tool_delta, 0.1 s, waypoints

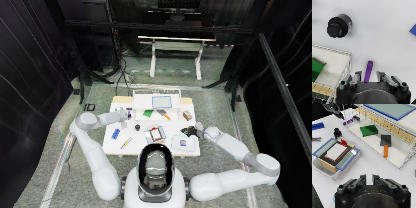R 217 1247 611, -53 72 45, 65 0 76, 15. L -230 1350 784, 4 88 48, -98 14 -17, 37. Camera 1406, 1 82 57, 100 -1 0

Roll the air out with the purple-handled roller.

R501500499501500499499 L491498507497497512501
